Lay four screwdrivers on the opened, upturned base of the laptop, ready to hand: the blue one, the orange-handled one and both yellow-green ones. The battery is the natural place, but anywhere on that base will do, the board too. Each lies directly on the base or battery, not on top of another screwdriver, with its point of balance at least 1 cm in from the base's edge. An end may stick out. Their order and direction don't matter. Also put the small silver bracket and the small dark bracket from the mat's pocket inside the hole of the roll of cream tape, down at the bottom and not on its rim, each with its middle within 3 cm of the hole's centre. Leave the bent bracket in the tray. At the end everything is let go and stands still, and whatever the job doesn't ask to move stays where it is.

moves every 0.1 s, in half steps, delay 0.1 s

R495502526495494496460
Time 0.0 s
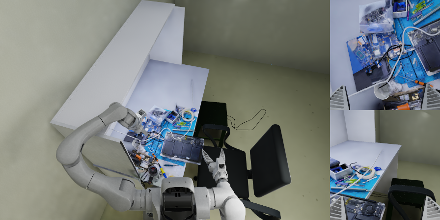C556 R573809372497539592600501503119e557766212 L451780397502595532580518443118e400677315

R492504554492488491460
R484494575493484490460
R479490582493482490460
R480490585493482490460
R488486556498488493482
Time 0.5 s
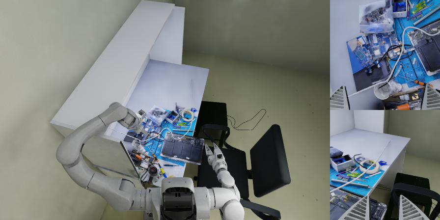C556 R571812385491548587599494514035e568789231 L451780397502595532580518443118e400677315

R485490554494486491500
R476504559488482489500
R480496565492482487500e580540647
R466498559489478484500e628496630
R462508554484476481500
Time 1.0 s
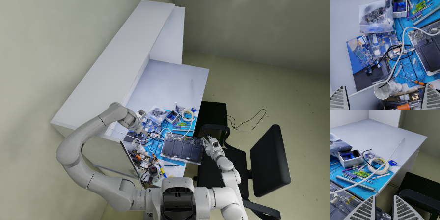C556 R565812398483555582595489528026e585803263 L451780397502595532580518443118e400677315

R462514544479470475500e699408675
R466512539475466469500e688384689
R470510527473464465500e665366690
R479506522473464463500e633356683
R488502513477468463500e597356664
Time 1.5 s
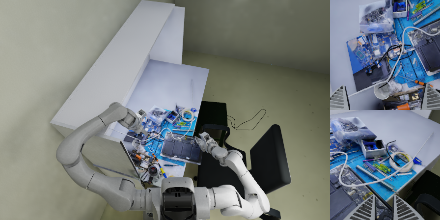C556 R550818401472569567584484551026e611791289 L451780397502595532580518443118e400677315

R497488518485472466500e559372636
R483482512489476474500
R471480506491476478500
R460482497491474481500e496410599
R458480493491474481500e487408598
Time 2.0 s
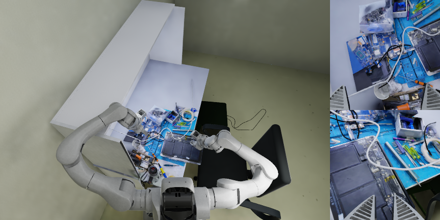C556 R542825395475587543563480575026e621767320 L451780397502595532580518443118e400677315

R452476491490474483500
R445474494493474482500
R463478503498484489500
R461482499497484490500
R453506470486478485500e447436568
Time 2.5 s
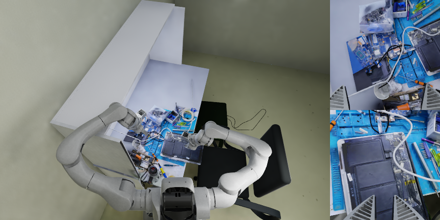C556 R531825389481594529544482588026e615750340 L451780397502595532580518443118e400677315

R461496481490482490500e461438553
R456486492494482491500
R452506474489478484500
R462506474491482488500
R463500480492484491500e445452537
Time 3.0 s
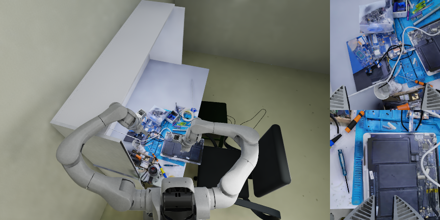C556 R521828381488598516527488596026e602739353 L451780397502595532580518443118e400677315

R466508475488482489500e439450535
R459500482491482488500
R473498493498490493500
R484504491496490495500
R485506486495490494500e466466512
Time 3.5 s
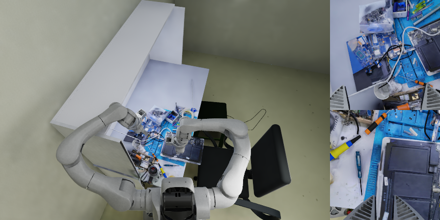C556 R514829375493600507514494599026e589731360 L451780397502595532580518443118e400677315

R485506486495492494500e462460511
R481498499498492496500
R486498499498494496500
R492502494498496496500e474468505
R489502494498496496500e475460504
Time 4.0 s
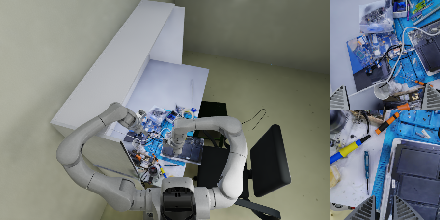C556 R511831372498600502508499600026e582726362 L451780397502595532580518443118e400677315

R484496501500494497500
R487498500500494497500
R497502498e483466500
Re491466498
R494494508
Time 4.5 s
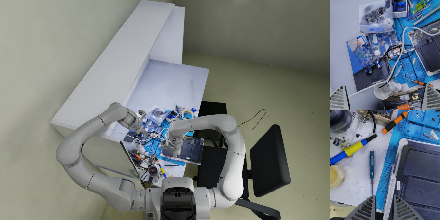C556 R509832371500600500505500600026e577720363 L451780397502595532580518443118e400677315

R497496500
hold
hold
R492508494 L492494507502500504500
R487516490 L483488512506500509500
R484522488e477480501 L477484518508500513500
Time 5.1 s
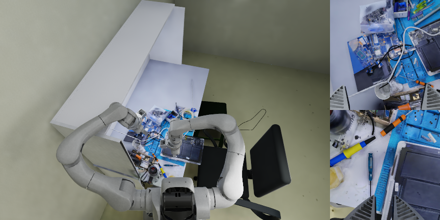C556 R508832371500600501504499600026e576718363 L450779398500594533580520443118e401676315

R485524486e476472499 L480484517506500512500
R479512495 L485484514506502509500e522472491
R483516492 L483486512506500509500e521472488
R484522491 L485478521508500509500
R484524485e474490501 L484482518507502510500
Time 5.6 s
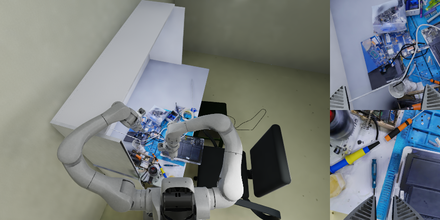C556 R504836368500600501504499600025e571716363 L445776401492592538577529444118e405671314

R484524485e473488500 L481486516507502510500
R479518492 L480484517507500510500e523474489
R482520491 L481486516506500509500e528470489
R486524489 L486478519507502510500
R488522489 L486484515507502508500
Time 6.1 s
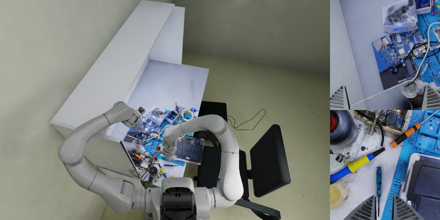C556 R500842365500600501504499600025e566716363 L441773405485590542575538445118e409667312

R493520492 L488488513505500506500
R496522495 L486490512505500506500e520482493
R498522496 L488490513505500506500e523478492
R497520498 L492484514505500506500
R497518498 L492488511505500506500
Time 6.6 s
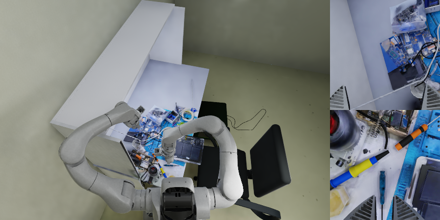C556 R498846363500600500504500600025e564719364 L438771407480587545572544447118e412664311

R498518499 L490490510504500505500
R497516500 L492492507504500505500
R497514500 L492492507e519484491
R499514502 L494494505502500504500e520484490
R500514503 L496490509
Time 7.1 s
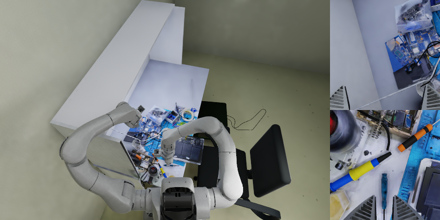C556 R497849362500600500505500600025e562722364 L436769409477585547571548448118e415662311

R500512503 L494494508502502504500
R499510504 L492496507
R499510504 L495496504503500502500e516488492
R499510504 L495496504e519486491
R499510504 L498490506
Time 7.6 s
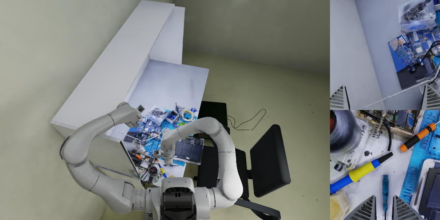C556 R497851362500600500505500600025e562723364 L435768410476584548570550448118e417660310

R499508504 L497492508502502504500
R501508506 L495496506
R501508506 L496496505
R499510504 L498496503502500501500e514492495
R499510504 L495496504e516490495
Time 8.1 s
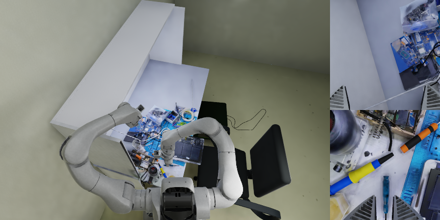C556 R497852361500600500505500600025e561724364 L434767410475583549569551448118e419659309

R499508504 L495494506502500504500
R501508506 L498494506
R501508506 L496496505
R501508506 L498498503502500501500
R501506506
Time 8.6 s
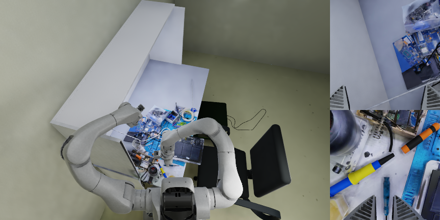C556 R496853361500600500505500600025e561725364 L433766411473582550568553449118e422657308

R501506506
R501504506
R501504506
R500502503
hold
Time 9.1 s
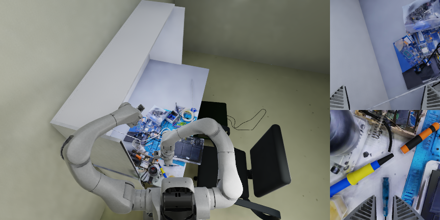C556 R496854362500600500505500600025e561725364 L433767411473582550567553449118e421657308

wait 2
R502516501500502500500
R502532501
R500536500
R500530497
R500520497
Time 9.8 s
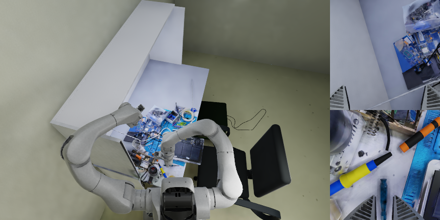C556 R497859362500600501506499600025e560729364 L433767411473582550567553449118e422657308

R500514497
R500508497
R500504497
R498500499498502499483
R498500499500502500483
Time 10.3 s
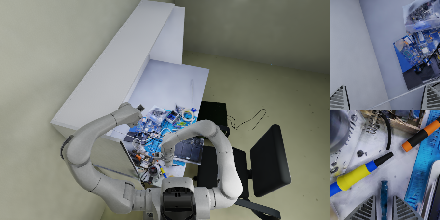C556 R497862363500600501506499600020e560731364 L433767411473582550567553449118e422657308

R501500496498500499494
R502500491
R501500496
hold
R502480501500500500504
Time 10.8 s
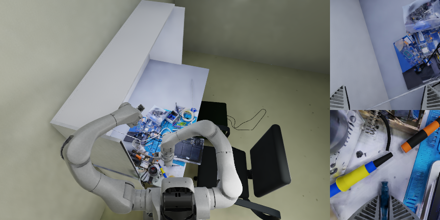C556 R497862362501600500506500600012e560730364 L433767411473582550567553449118e422657308

R502460501
R506432519e522462501
R510414537e527450500
R511442533
R503476520
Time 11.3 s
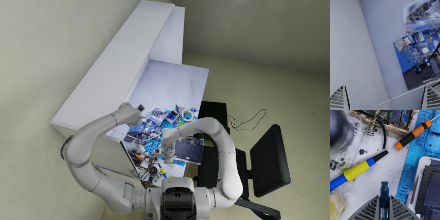C556 R498850365501600499506501600012e563725364 L433767411473582550567553449118e422657308

R498494506
R498496503
R498496503
R498496503
R498496503
R499498504
hold
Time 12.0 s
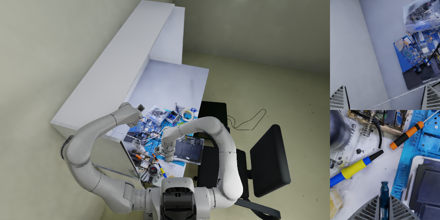C556 R498849366501600500506500600012e563723364 L433767411473582550567553449118e422657308

hold
hold
R503502527500508500500
R503504552500514500500
R507510568500516500500
R512514558500516500500
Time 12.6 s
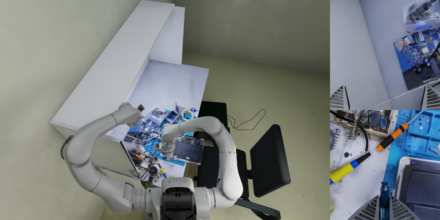C556 R498848373500600500512500599012e563723364 L433767412473582550567553449118e422657308

R511514548500514500500
R508514536498512499500
R508522523498508499500
R506526512e493506500
R504526505498504499500e493504500
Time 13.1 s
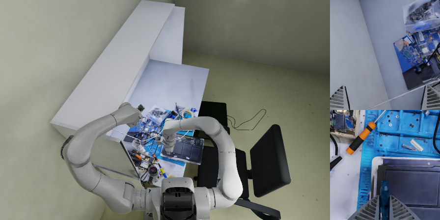C556 R500851383500600500521500598012e563726364 L433767412473582550567553449118e422657308

R500518507
R499516504
R501518498499504502500
R500518503
R503518502
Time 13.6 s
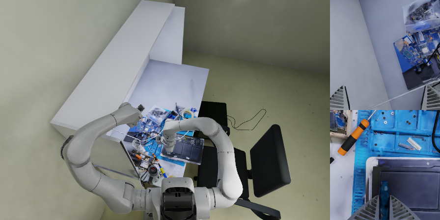C556 R500854385500600500523500597012e562728364 L433767412473582550567553449118e422657308

R503516502
R503512500
R501508498
R501506498
R501506498
R502506497
R502506497
R501504498
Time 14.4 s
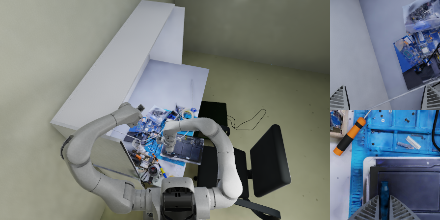C556 R500856386500600500524500597012e562729364 L433767412473582550567553449118e422657308

hold
hold
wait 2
R500502500500502500514
R500500500500502500514
R500500500500502500510
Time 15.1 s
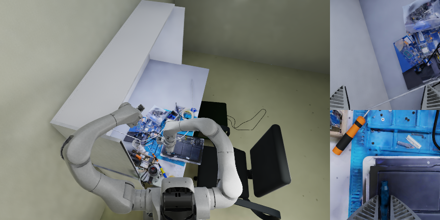C556 R500857386500600500524500597019e562729364 L433767412473582550567553449118e422657308

hold
hold
hold
R492478497497508500500
R484456495497516500500
R465454497498526503500
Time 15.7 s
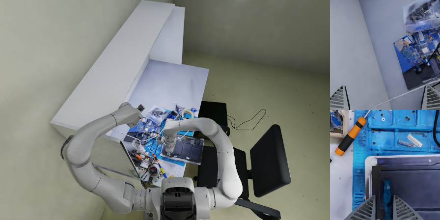C556 R499855385500600498529502596023e561729364 L433767412473582550567553449118e422657308

R455468494496534505500
R449484492495538504500
R444496488495538504500
R439500485495538504500
R442502487495538504500
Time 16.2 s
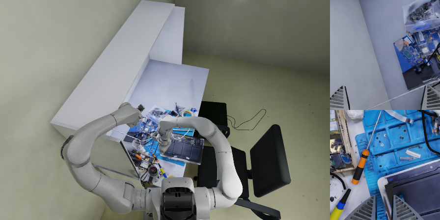C556 R487849382495600495557507582023e557729363 L433767412473582550567553449118e422657308

R466502495498522503500
R471506496499518502500
R467508491496524502500
R464508491496524502500
R482506497499512502500
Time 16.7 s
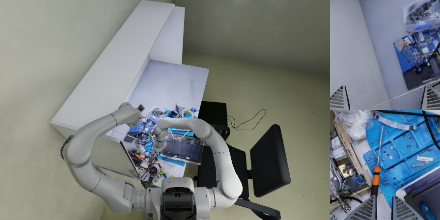C556 R477850379491599492574512566023e553732363 L433767412473582550567553449118e422657308

R490510497499508502500e506526499
R491514496499508502500e507534498
R489516494499508502500
R491514496499508502500
R489510494499506502500
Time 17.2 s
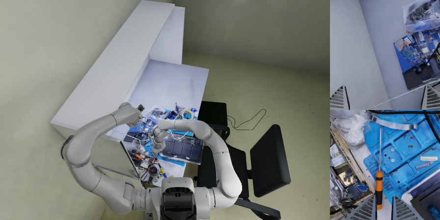C556 R475853379490599493579513560023e553737362 L433767412473582550567554449118e422657308

R489510494499506502500
R491510496e501528496
R491510496497506500500e501530496
R498508496
hold
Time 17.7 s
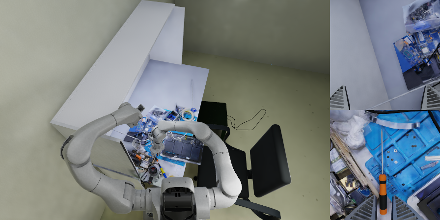C556 R473855378489599492582514556023e553741362 L433767412473582550567554449118e422657308

R497498498
R497498498
R497498498
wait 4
R492498511
R482498521
R474502528505498496500
R473504530509496492500
